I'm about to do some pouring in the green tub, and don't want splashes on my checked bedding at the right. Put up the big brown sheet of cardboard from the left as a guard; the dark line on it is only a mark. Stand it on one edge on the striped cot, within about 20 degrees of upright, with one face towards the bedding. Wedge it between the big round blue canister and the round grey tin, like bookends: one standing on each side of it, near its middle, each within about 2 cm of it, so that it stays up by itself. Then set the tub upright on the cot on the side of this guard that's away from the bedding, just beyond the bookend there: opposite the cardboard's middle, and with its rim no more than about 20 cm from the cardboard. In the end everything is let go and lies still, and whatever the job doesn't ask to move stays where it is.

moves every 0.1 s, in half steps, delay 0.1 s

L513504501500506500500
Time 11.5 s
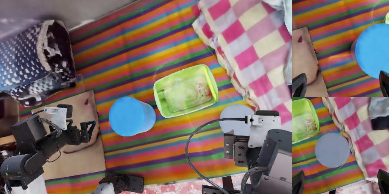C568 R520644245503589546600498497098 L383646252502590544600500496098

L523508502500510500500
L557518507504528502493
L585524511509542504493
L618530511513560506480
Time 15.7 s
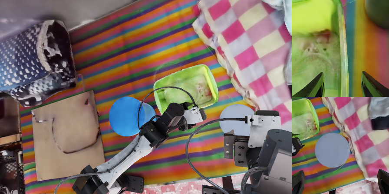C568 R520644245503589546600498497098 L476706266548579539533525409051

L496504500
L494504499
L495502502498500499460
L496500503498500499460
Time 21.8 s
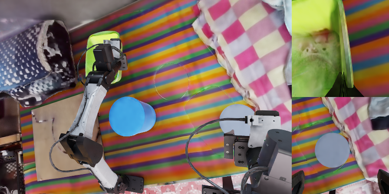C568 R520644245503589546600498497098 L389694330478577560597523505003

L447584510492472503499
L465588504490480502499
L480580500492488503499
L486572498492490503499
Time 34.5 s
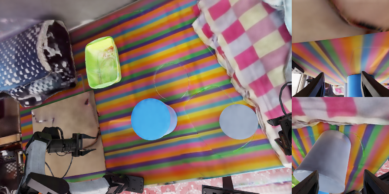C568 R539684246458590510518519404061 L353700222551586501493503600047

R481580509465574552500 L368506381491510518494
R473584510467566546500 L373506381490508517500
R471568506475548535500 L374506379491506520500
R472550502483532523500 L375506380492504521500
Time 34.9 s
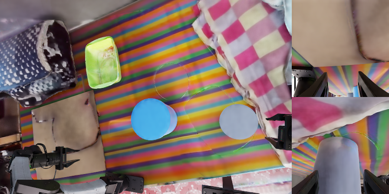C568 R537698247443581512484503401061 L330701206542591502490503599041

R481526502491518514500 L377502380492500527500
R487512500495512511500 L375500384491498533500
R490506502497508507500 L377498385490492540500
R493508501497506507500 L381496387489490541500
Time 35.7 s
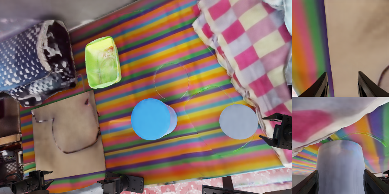C568 R535700247440579514476498403061 L292703179502600503477497597041

L514534471492498494500
L521526474493500492500
L519516474492500494500
L516514475492498494500
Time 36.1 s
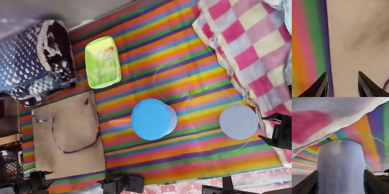C568 R535701248439578514475498403061 L292706179501600503477497597041

L516512475494498495500
L515510474494498495500
L513508477494498495500
L507504486
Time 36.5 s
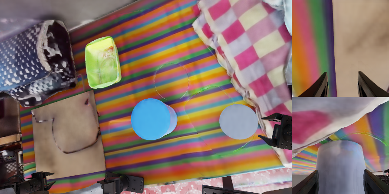C568 R535701248439578514475498403061 L293707176503600501476499597041

L506504496
L505502498
hold
hold
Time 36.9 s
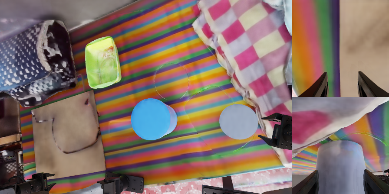C568 R535701248439578514475498403061 L293707175504600500476501597041

hold
L501512498502502501500
L504524497
L504542495500504500500
L504552497
L503548499
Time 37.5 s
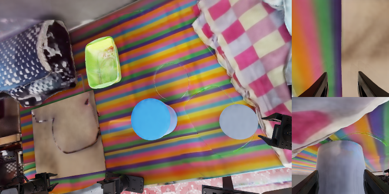C568 R535701248439578514475498403061 L294713175503600500478501598041

L504542500
L500524500
L501516498
L501516498
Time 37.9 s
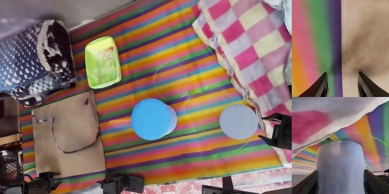C568 R535701248439578514475498403061 L294716175504600500479501598041

L501516498
L500516500
L500516500
L501516498
L500516500
L500516500
L500516500
L500516500
L500516500
L500516500
L500516500500500500460
L501516498500500500460
L505516489495500497485
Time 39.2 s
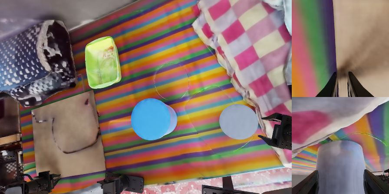C568 R535701248439578514475498403061 L293716176502600502479498598009

L508516488495500496492
L508516488495500496492
L508516488495500496492
L506506487496500498492
L506496487
L496476480500506504492
L486454474502510510492
L470436464503512517492
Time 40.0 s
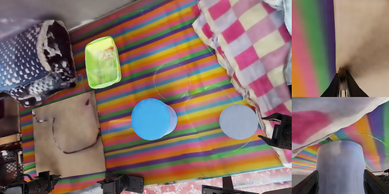C568 R535701248439578514475498403061 L294716175503600503481498598009

L454420465507514523492
L451420477506518525493
L453428487506514525493
L462440500506512520493
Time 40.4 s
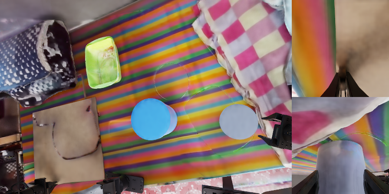C568 R535701248439578514475498403061 L291711168499600503484497599009

L468448507507508519492
L472452509506506516492
L476454509506506516493
L476454509506506516492
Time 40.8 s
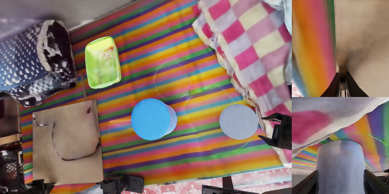C568 R535701248439578514475498403061 L290710168498600504486496599009

L476456509506504516493
L479458508505504513493
L484466506503502512492
L489478504501500507492
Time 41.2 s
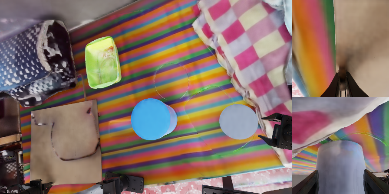C568 R535701248439578514475498403061 L288706169494600506489493599009

L495490502
hold
hold
hold
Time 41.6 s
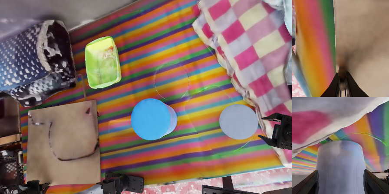C568 R535701248439578514475498403061 L287704169492599506489493599009

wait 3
L502504501
L502504501
L502504501
L502504501
L502504501
L502504501
L502504501
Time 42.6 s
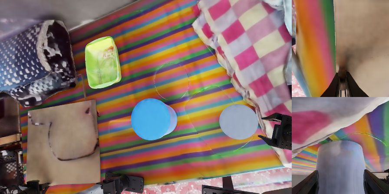C568 R535701248439578514475498403061 L287704169492599506488493599009

L502504501
L497494496501502503492
L491484491502506505492
L479452479503516517492
L467424467503524526492
L462388454502540543492
L461358451500556555492
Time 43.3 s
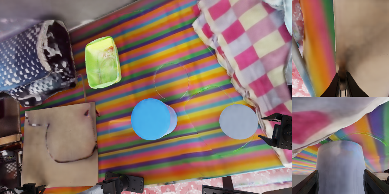C568 R535701248439578514475498403061 L283697165484598510494489599009

L473338468497570567492
L484334486495578573492
L507350532496582569492
L519366568500586566492
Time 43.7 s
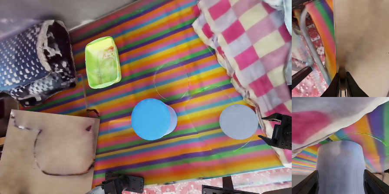C568 R535701248439578514475498403061 L280673159456588519525492596009

L533398613503582554492
L543426639508578544492
L549454655510568531492
L550468667511564523493
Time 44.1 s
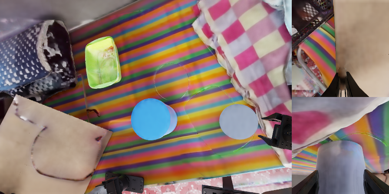C568 R535701248439578514475498403061 L285657176445574539557499582009

L549478649511550514493
L548484629509540509492
L537494590506528505493
L530500563505520503492
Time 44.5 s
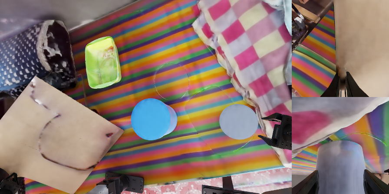C568 R535701248439578514475498403061 L291653197451569553573500568009

L519504535504512502492
L514506522504508502492
L510506516504508502493
L511504514502508501492
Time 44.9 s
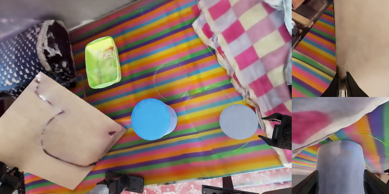C568 R535701248439578514475498403061 L292653200451568554574500567009

L511504514502508501492
L511504514502508501492
L510504511502506501492
L507502508
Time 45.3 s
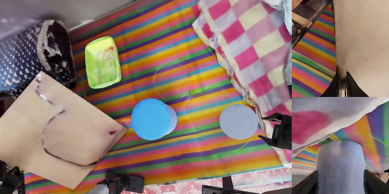C568 R535701248439578514475498403061 L293654201453568556575499566009

L504500506
hold
hold
hold
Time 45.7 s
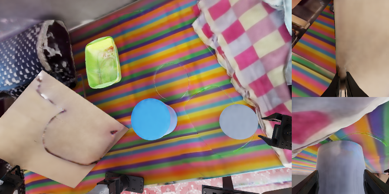C568 R535701248439578514475498403061 L294653202453568557576499565009

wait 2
L504500511500504500493
L509498522
L527496555503510499493
L544492580504510495493
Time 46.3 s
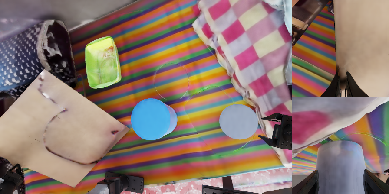C568 R535701248439578514475498403061 L295653206455567559579499562009

L568492605507508490493
L582494613509504485492
L595500609511496476492
L600504602514488471492
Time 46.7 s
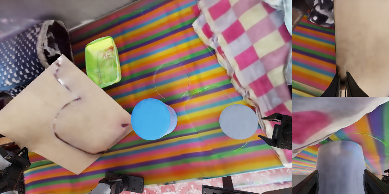C568 R535701248439578514475498403061 L310651228464565567587497550009

L605510591516478466492
L610512585518472462492
L609516578521468459492
L607516574524464458492
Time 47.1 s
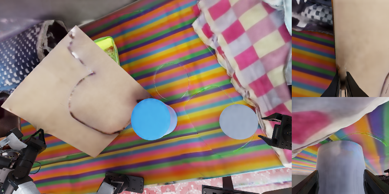C568 R535701248439578514475498403061 L332651246472562573587483547009

L600520574530462459492
L596522574534460461492
L592524572538460462492
L590524571539462465492
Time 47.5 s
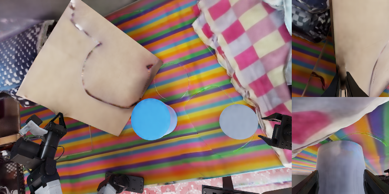C568 R535701248439578514475498403061 L356653263478549584582463543009

L592518568540464470492
L593512561541464475492
L594500549539466478492
L593496542535468481492
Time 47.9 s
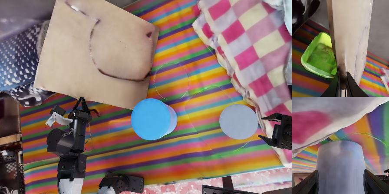C568 R535701248439578514475498403061 L382651276483527595578445530009

L594496526531472486492
L596492516528474491492
L601490501523478498492
L603488493520482505492
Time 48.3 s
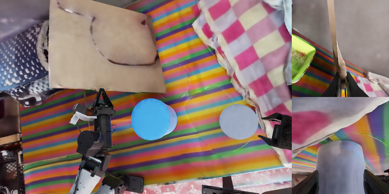C568 R535701248439578514475498403061 L407645280486505599575436514009

L604490476512486517492
L607492466506488525492
L611488453500494533492
L617484444498498537492
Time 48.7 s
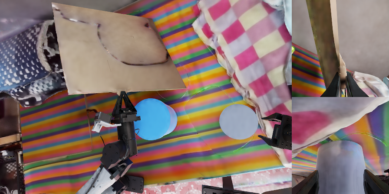C568 R535701248439578514475498403061 L430642273490495599581442505009

L616480431497504539492
L613482420497506540492
L601488406494508541492
L597492397493510543492
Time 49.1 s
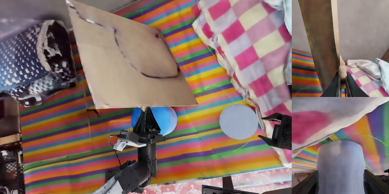C568 R535701248439578514475498403061 L452639258505493600592461493009

L580500385495512544492
L569502378497514539493
L549508368498514537492
L532510365498514532492
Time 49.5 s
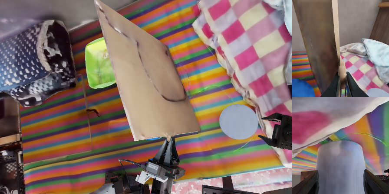C568 R535701248439578514475498403061 L469641235524498597596485476009

L512512375500510524492
L499514394502506519492
L487516430502500514492
L483518457502494514492
